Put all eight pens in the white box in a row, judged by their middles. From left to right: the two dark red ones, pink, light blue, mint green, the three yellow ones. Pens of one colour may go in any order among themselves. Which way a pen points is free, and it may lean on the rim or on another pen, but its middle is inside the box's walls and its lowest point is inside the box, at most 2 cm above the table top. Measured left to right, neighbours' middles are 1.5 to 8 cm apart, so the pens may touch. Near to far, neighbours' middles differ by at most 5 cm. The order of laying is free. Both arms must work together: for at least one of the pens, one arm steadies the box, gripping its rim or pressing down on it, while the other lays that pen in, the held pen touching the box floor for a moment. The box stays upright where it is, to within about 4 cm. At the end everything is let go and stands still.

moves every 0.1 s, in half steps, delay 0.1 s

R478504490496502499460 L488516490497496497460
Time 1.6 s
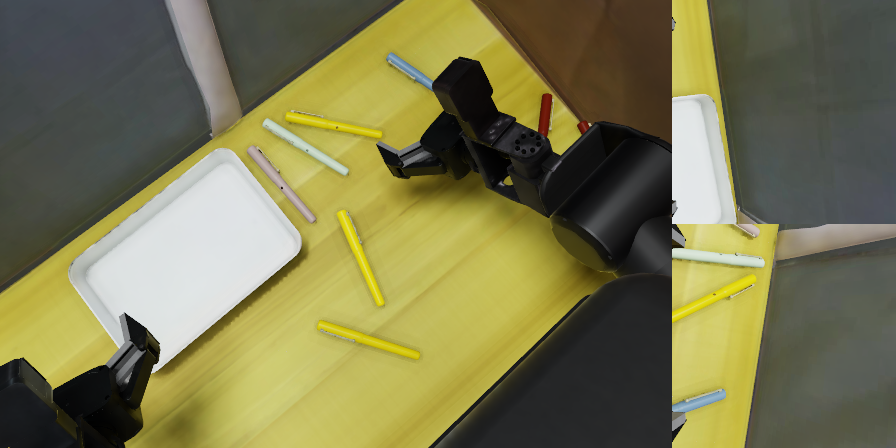C577 R516692329441558555566497575107e606649239 L431661257459559570586501550107e490654157

R454508478491506498460 L474534481495492496460
R433508469488506498460 L466546475494492495460
R428508468490506500460e463522530 L467552471494492495460e487486469
R430508472490504500460e471520536 L464550471493492497464e481484467
R434514470491502498472 L462554467491492495475
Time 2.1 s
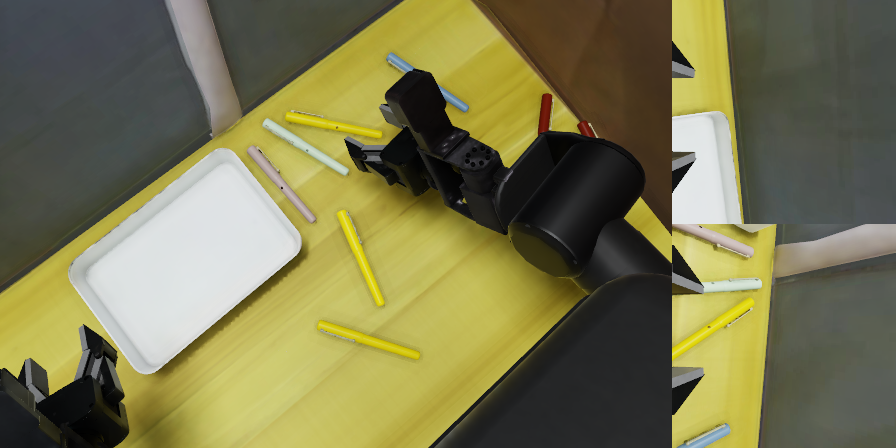C577 R505695324446564554571501571048e598653241 L424670253457562565584500555048e489652154

R430512469491504498488 L463550470493492497490
R428514465490504497500e445516514 L461552469493490497500
R433514472491504498500e454514522 L467548471494492495500
R445514476493502499500 L475538477495494496500e483490483
R455514479493502499500 L478530482497496497500e481490482
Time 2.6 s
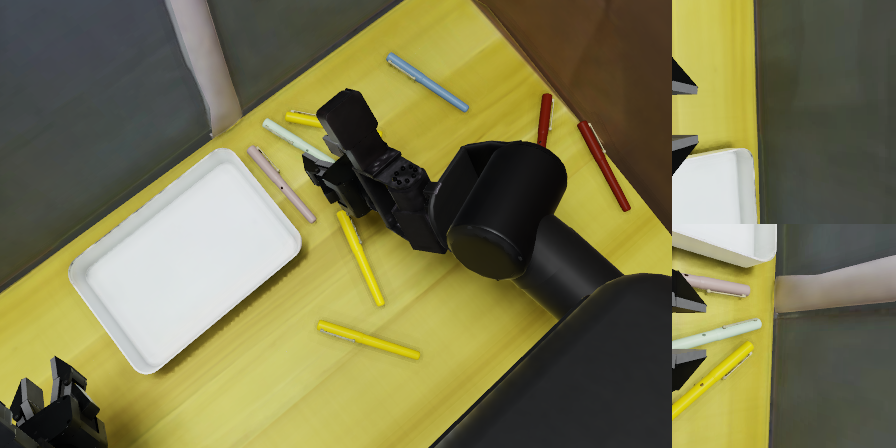C577 R490699317450570551574504567029e586656245 L416682246455567559580500561031e487651151

R464510481494502501500 L483526483496496499500
R472506487496502499500 L487520487
R478508490e494504523 L489514491497498497500
R481506492497500500500e500504526 L491514492
R487508494 L489508494
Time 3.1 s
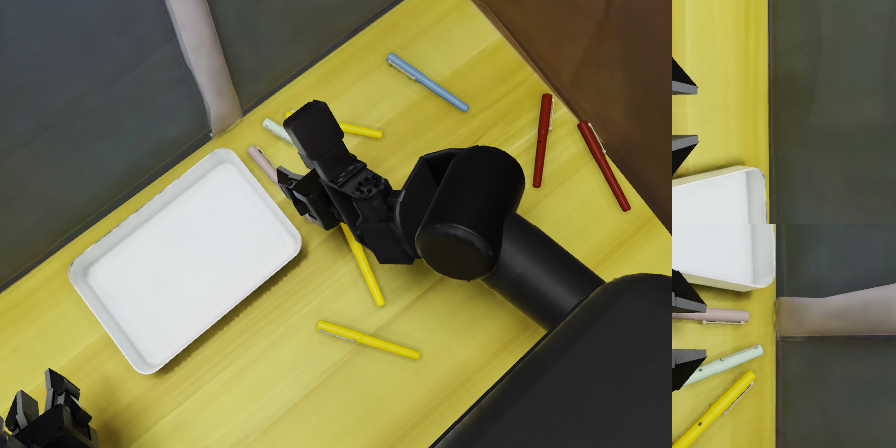C577 R482702313451572549575506565029e581658248 L412687243455570556578500563031e485650149

R487506494498502499500 L492508494500498500500
R488508493 L492508494
R488508493e511502532 L492510494498498499500e488494490
R491510495e520502542 L493510492e486492489
R497508503 L495508493
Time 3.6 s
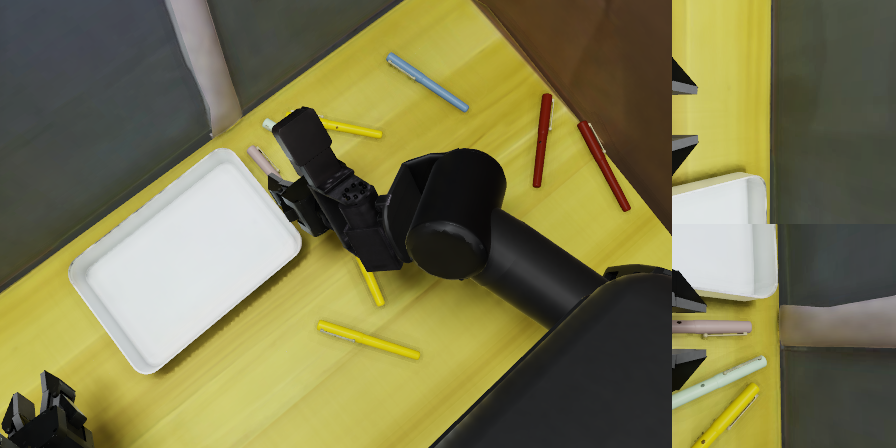C577 R480704312452573549576507564029e581658251 L411689242455570555577500564031e483649148

R497502497 L498504496
hold
hold
R498506499
R496512499
R497516500e515500530
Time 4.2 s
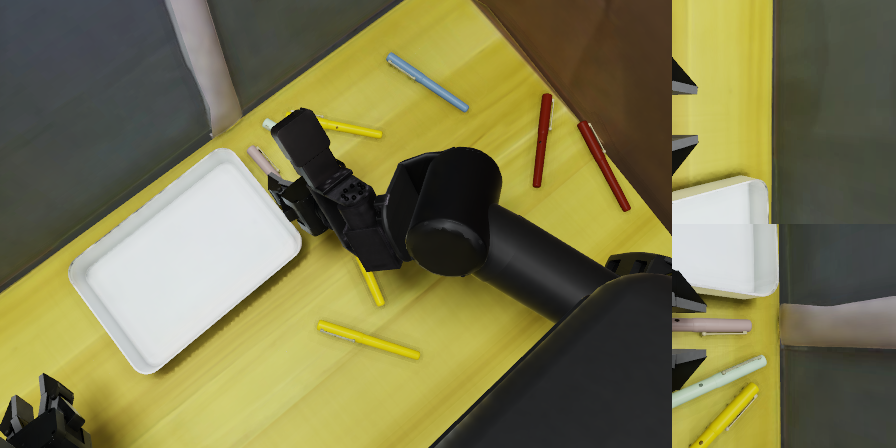C577 R479705312452573549576507565029e582658255 L410689242455570555577500564031e483649147

R497516500e517498539
R500516503
R497516497
R497516500
R499516502500498500500e512496536
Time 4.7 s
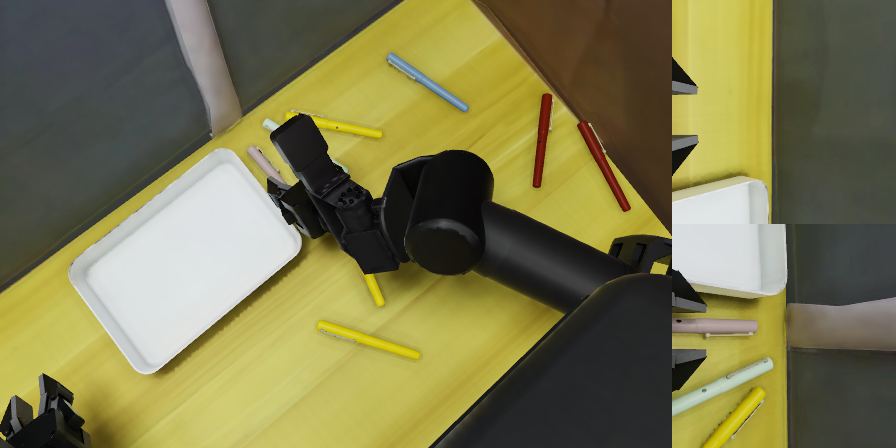C577 R479709312452573549576507565029e584658260 L410689242455570555577500564031e483649147

R499510502e516496541
R502512504
R497512497
R500510497
R500506500e507496523
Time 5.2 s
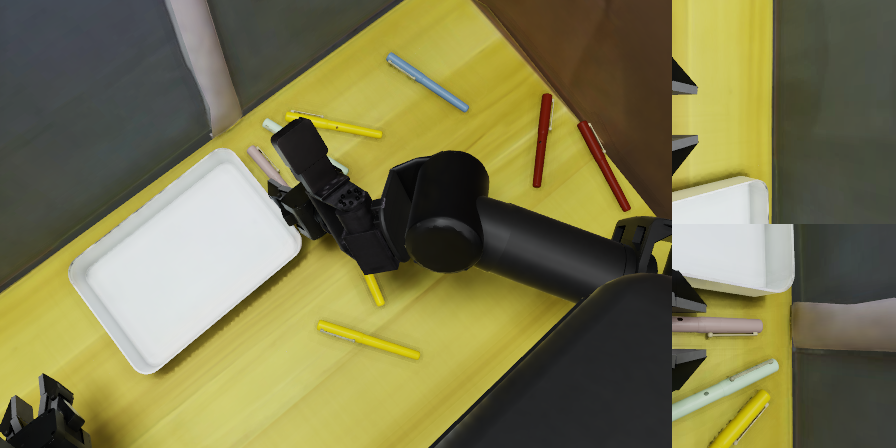C577 R479712312452573548576507565029e586657265 L410689242455570555577500564031e483649147

R499504502e507496529
R500506503
R498506499
R501508498
R500506500
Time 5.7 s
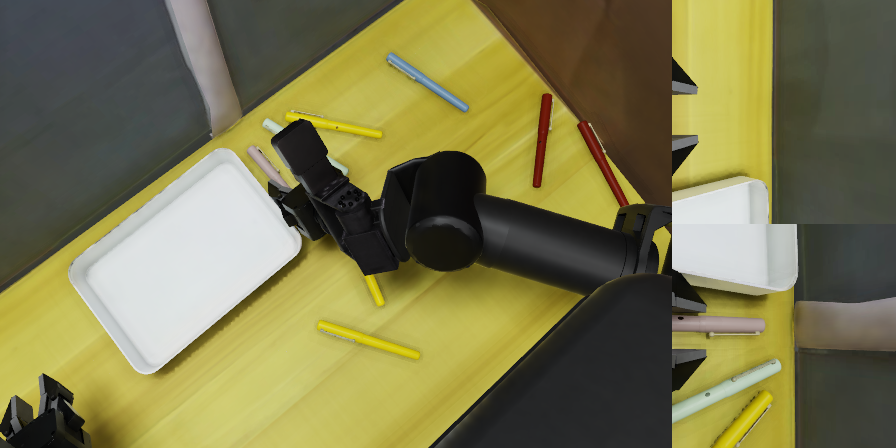C577 R479713312452573548576507565029e587657268 L410689242455570555577500564031e483649147

R500506500e505496519
R500508500e507496523
R501510498
R500500500
R500500500500500500500
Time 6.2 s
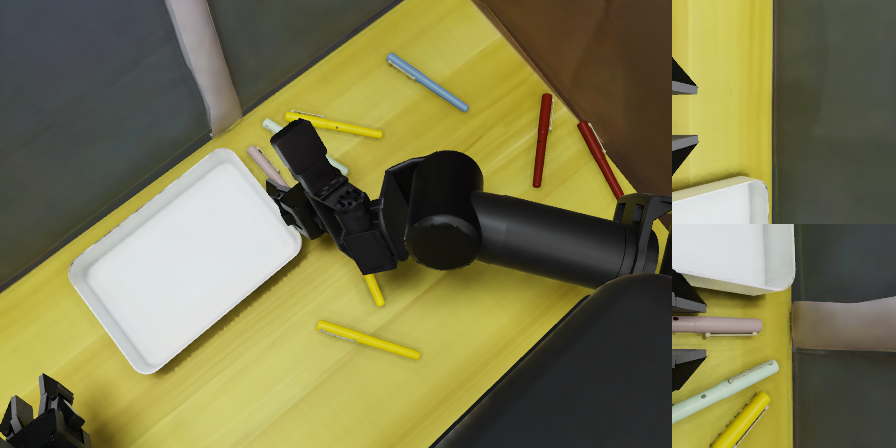C577 R478713313451572549576507565029e587656271 L410689242455570555577500564031e483649147

hold
hold
R501502498500500500472
R501502498500500500472
R500502500500500500483
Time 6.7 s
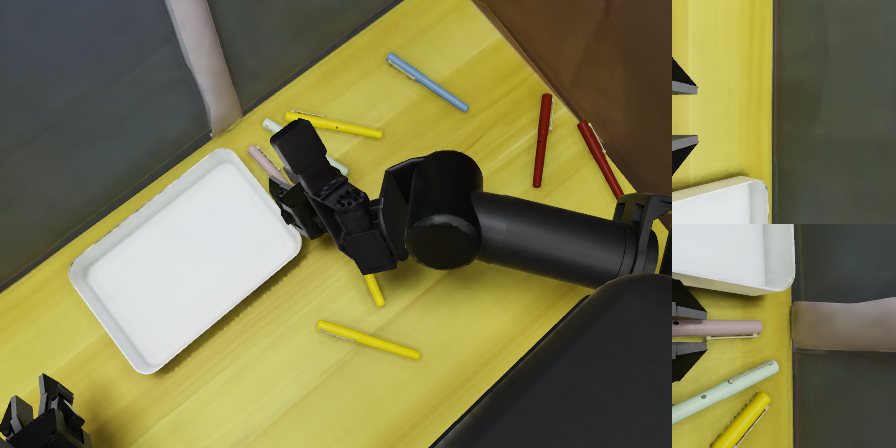C577 R478713313451572549576507565015e587656271 L410689242455570555577500564031e483649147

R500502500500500500489
R500502500500500500489
R501502498500500500489
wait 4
R500472500
R500444500
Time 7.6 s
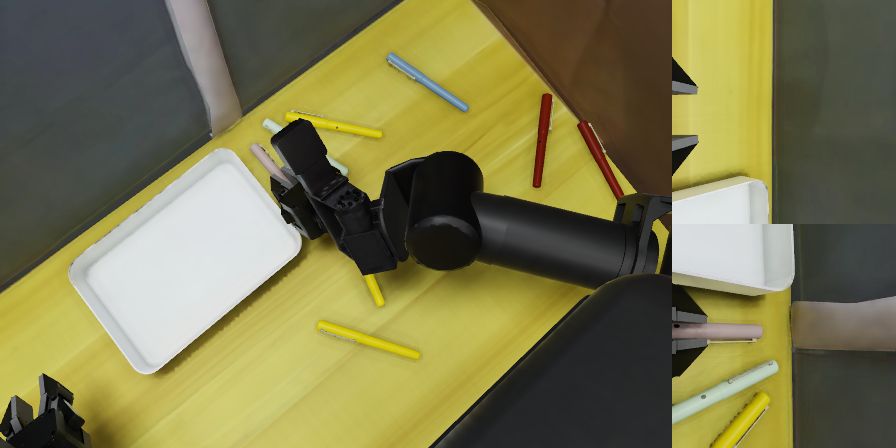C577 R478713313451573549576507565012e587656271 L410689242455570555577500564031e483649147

R496404505
R495382506
R470418489502494504490
R447462470501488506490
R444490458497488503490
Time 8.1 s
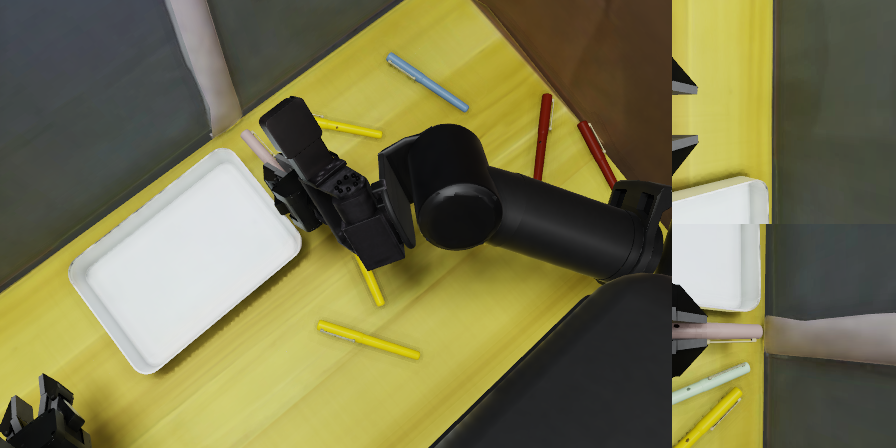C577 R476696310450573547574507567012e585656273 L410689242455570555577500564031e483649147

R446496456497488503490e465500518
R442500454499488502490e464498520
R441504452500488503490
R438506453499488504490
R441510452499488502490
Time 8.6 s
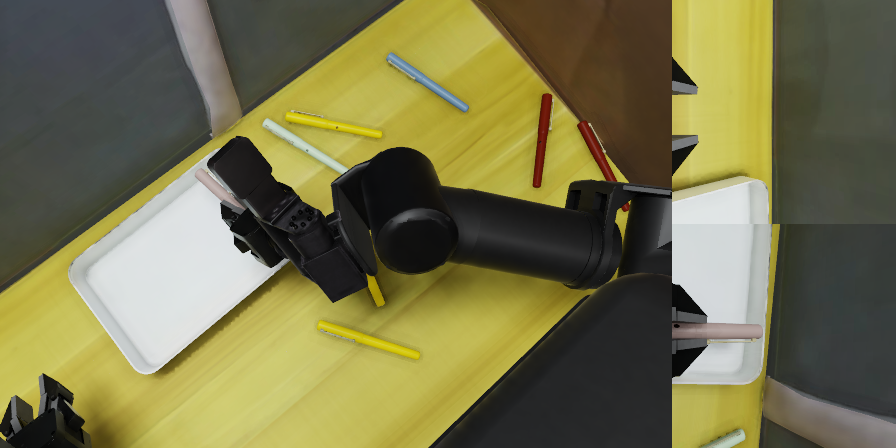C577 R463697298445573540566509575012e576657275 L410689242455570555577500564031e483649147

R441508452499488502490
R441512452497488503490e455494515
R442518454497490503490e457492519
R444520458500490503490
R446526456500488503490
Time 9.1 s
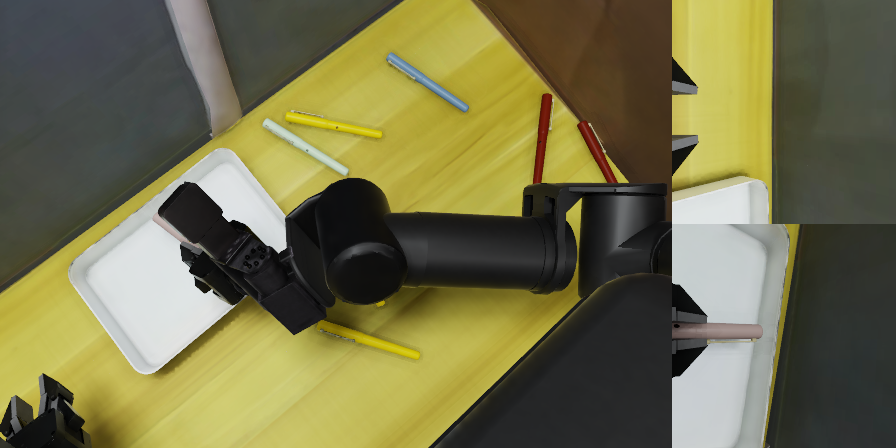C577 R449703286441573533558511581012e566656276 L410689242455570555577500564031e483649147

R449534459499488502490
R464526471500492500490e464490512
R477520484e475490518
R484520495
R491518498
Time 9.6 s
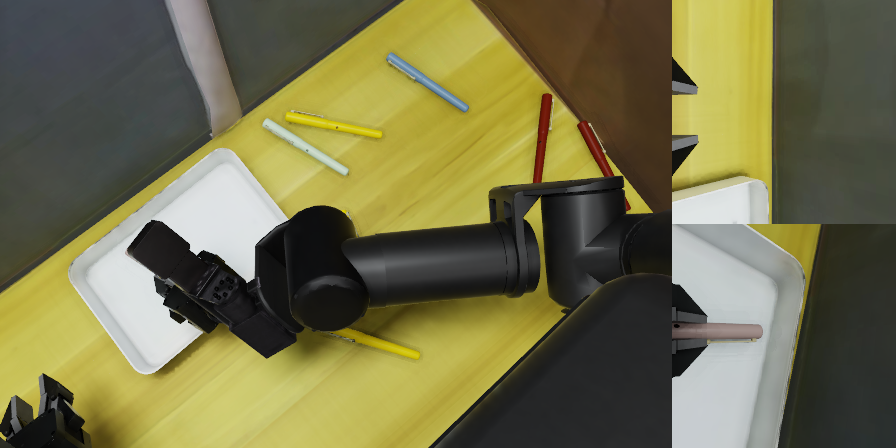C577 R441710279438573529553511584012e558654276 L410689242455570555577500564031e483649147

R493508497
R494500498499500502514e494496513
R496498499499500502508e496496515
R497498503502500501506
R499498504
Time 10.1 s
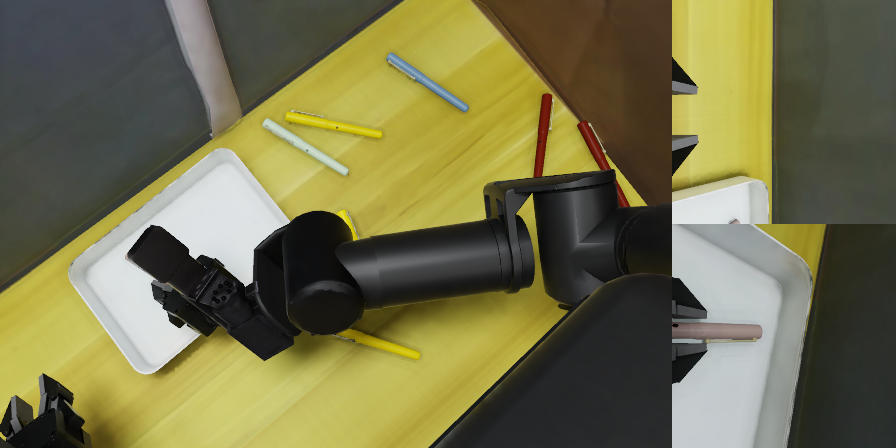C577 R440712278438573528552512584020e556654277 L410689242455570555577500564031e483649147

hold
hold
R499470502
R499442502
R502406504500500503513
R511388509500500503513
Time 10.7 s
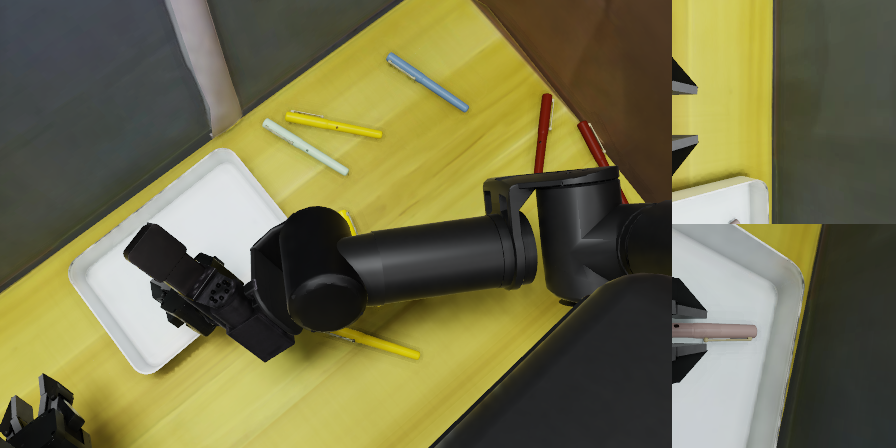C577 R441706278439574529553511584021e557654279 L410689242455570555577500564031e483649147

R526394513499500504509e523490542
R534404515e529490544
R523446513
R502476501
R498492499
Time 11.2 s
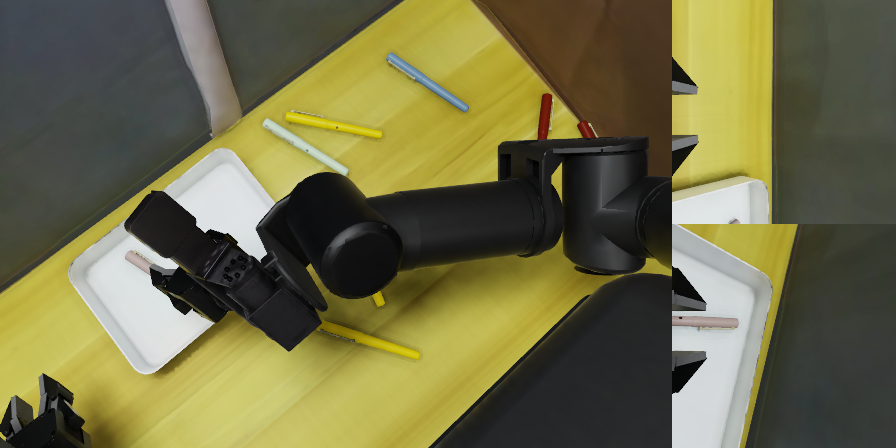C577 R447687280438573529553512584031e562652286 L410689242455570555577500564031e483649147

R498494499
R497494500
R497496500
R497496500
R498496499
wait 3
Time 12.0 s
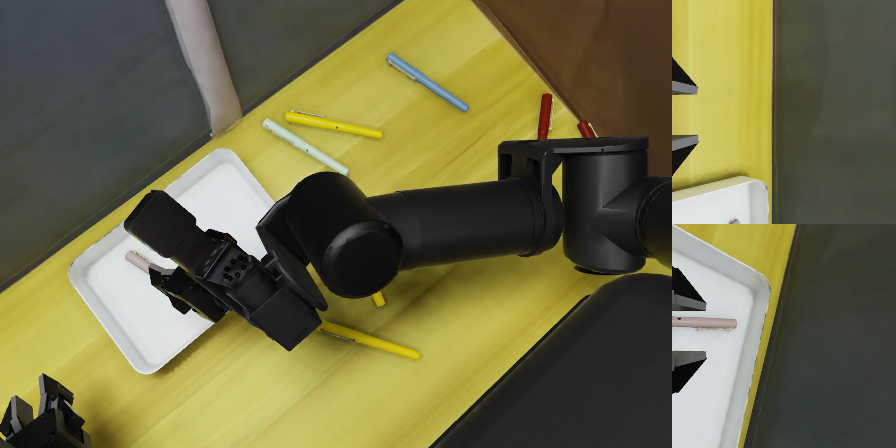C577 R447686280438573529553512584031e562652285 L410689242455570555577500564031e483649147

hold
R500500503497502500500e503502497
R508500509493508502500e513508484
R516502518488518506500e528516469
R530506532482528509500e543522450
R549514550478536511500e557524436
R576526569477546507500e570522423
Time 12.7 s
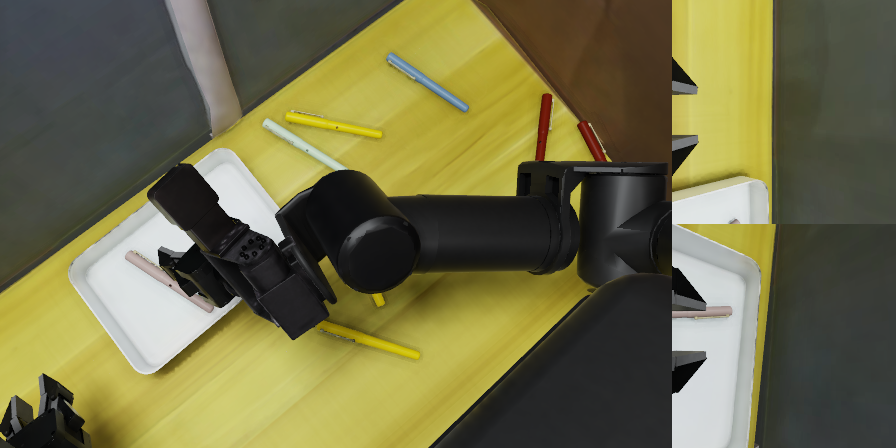C577 R451686286438572531563522574031e568655278 L410689242455570555577500564031e483649147

R606542585479554504500e579516412
R640554597482558501500e588506404
R679568600487560494500e596494397
R711570598493562489500e597482396
R738566587498560483500e596468397
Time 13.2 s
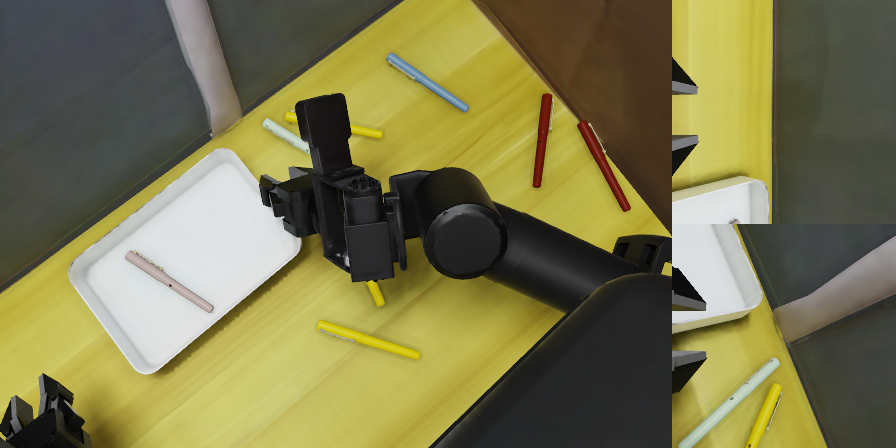C577 R484697310456576547589531533031e588657257 L410689242455570555577500564031e483649147

R758556572503556477500e592456402
R761538556507550472500e584448411
R752520538510542472500e577442421
R726502526513534472500e565442432
R691490515511526473500e551448446
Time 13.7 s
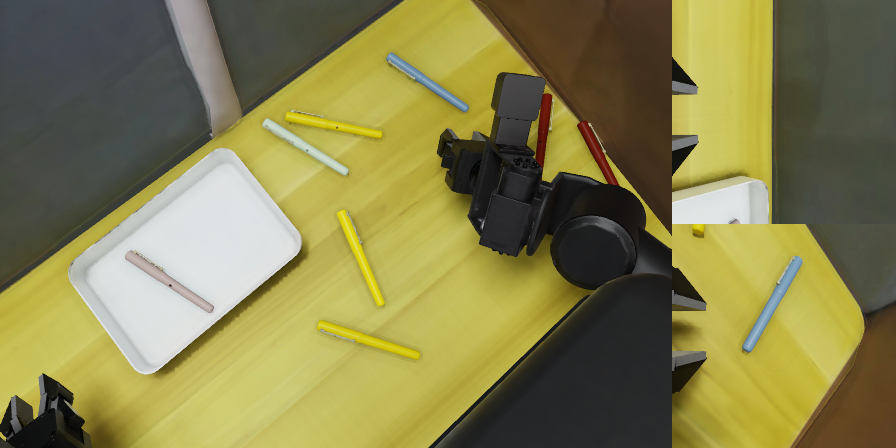C577 R544706326496577564599512493031e609646236 L410689242455570555577500564031e483649147

R640484508508518481500e536458462
R587488503504510488500e520474478
R536494500502504494500e508490491
R508498499
hold
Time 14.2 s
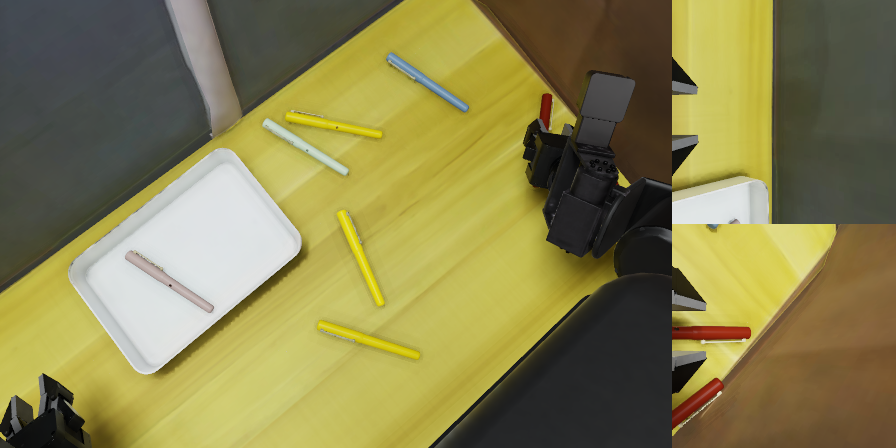C577 R569704328512573567598500482031e616638228 L410689242455570555577500564031e483649147

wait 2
R503518505
R506536512500498500500
R504544508e521502538
R502538504e527500543
R500530500
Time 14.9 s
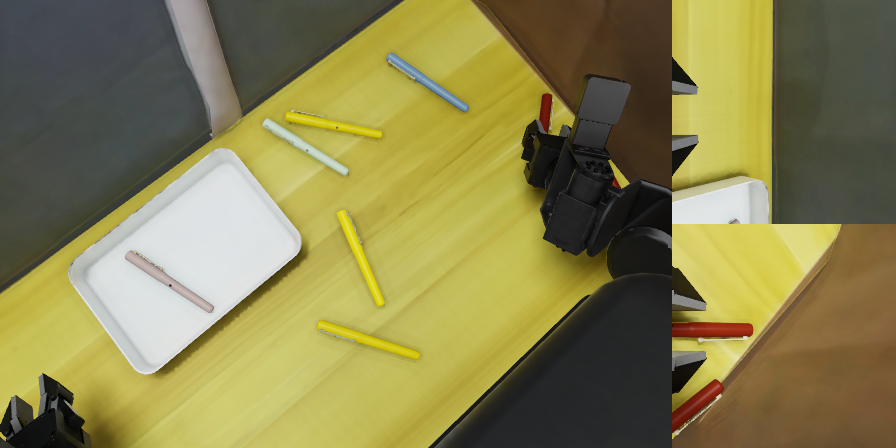C577 R570710329512573568598501482031e617639231 L410689242455570555577500564031e483649147

R498524499
R498512499498498499469e512498520
R500504500500500500469e515496520
R499502502500498500480
R500504497498500499489
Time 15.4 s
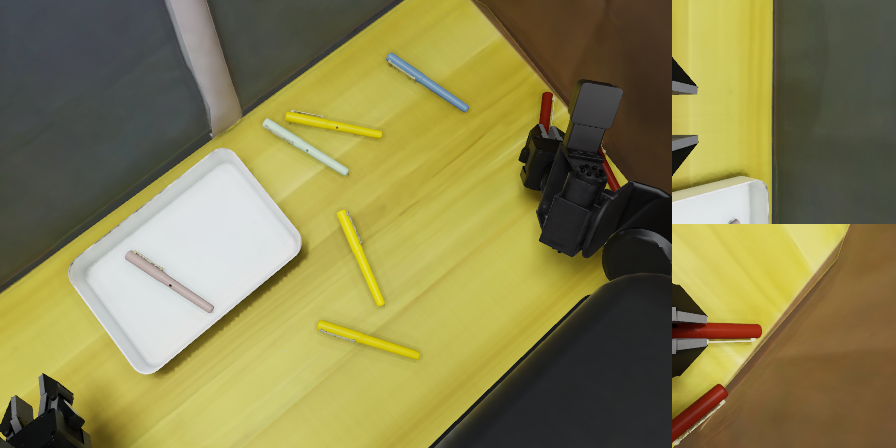C577 R570713330512573568598500483012e620639236 L410689242455570555577500564031e483649147

R501502498498500499489
R500502500500500500489
R497474497
R495446496
R473416491
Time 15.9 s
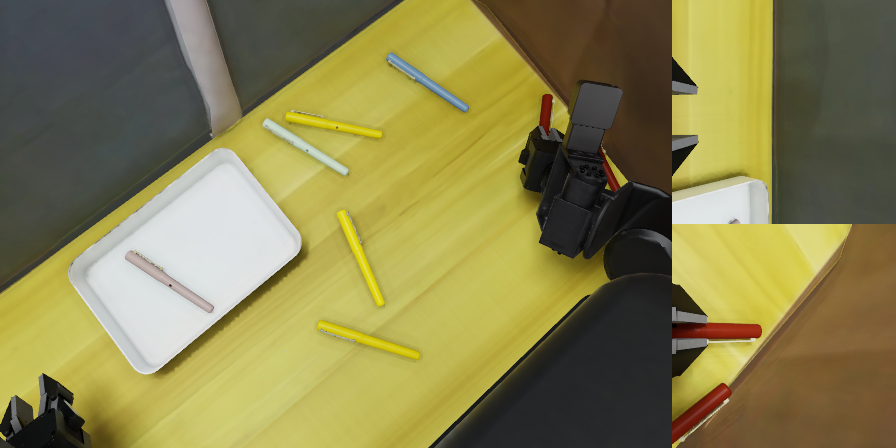C577 R569710329512573567598500483012e621638237 L410689242455570555577500564031e483649147

R453402485e519490521
R462436490e515494523
R483478499
hold
hold
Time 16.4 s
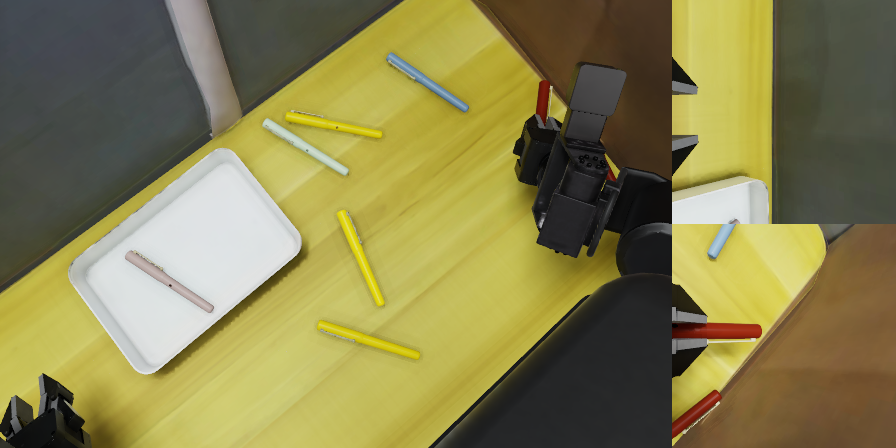C577 R563696326512573567598500483012e624637239 L410689242455570555577500564031e483649147

hold
R472494490499488502490
R444488478497478503490
R436486474499476504490
R435488476499478504490
R432490473497478503490
R428490475499478504490
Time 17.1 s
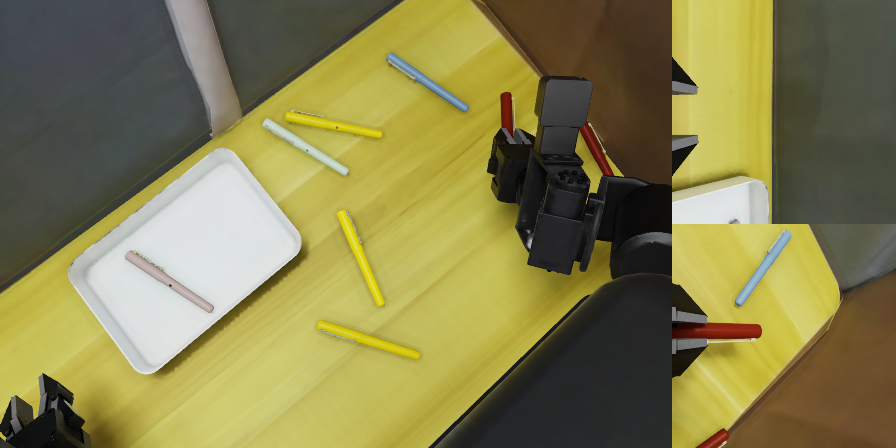C577 R550695321499575567600502500012e624637242 L410689242455570555577500564031e483649147

R450492483500486503490
R448492481500486503490
R439492477500482503490
R429492473499480504490
R450494483499486504490
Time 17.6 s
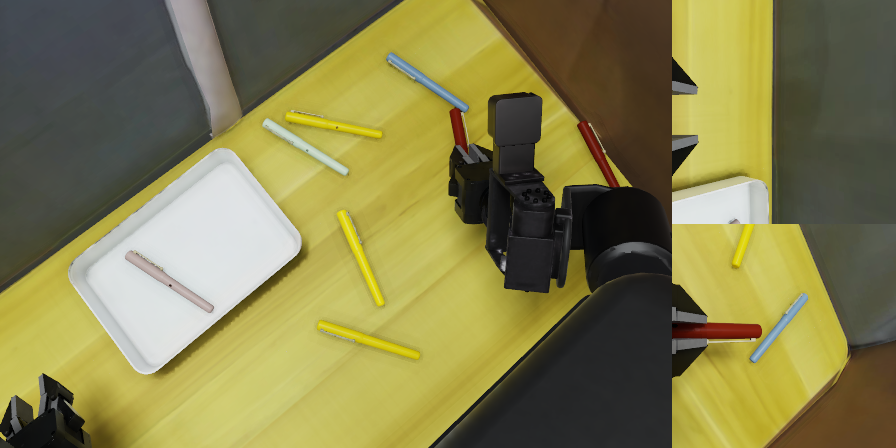C577 R536694315487575565599504515012e621641246 L410689242455570555577500564031e483649147

R449494484500486503490
R439496477499484502490
R429494473499482504490
R448496481500488503490
R448498481499486502490
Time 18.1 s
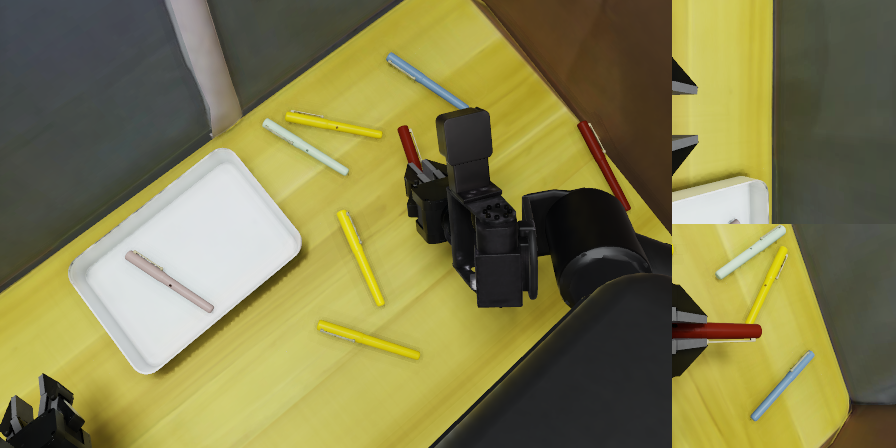C577 R521692309476575561596507529012e616646250 L410689242455570555577500564031e483649147

R439498477499484502490
R429496473499482504490
R451498481500488503490
R450498483500488503490
R438500475497484503490
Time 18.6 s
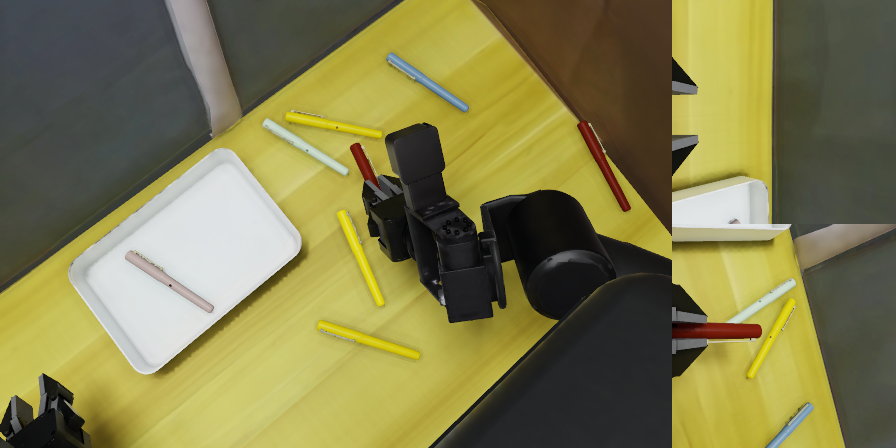C577 R508692303467575557591509541012e608650253 L410689242455570555577500564031e483649147

R427498472497482503490
R448496481500488503490e472514529
R448498481500486503490e474512533
R441502478499482502490
R429500473497482503490
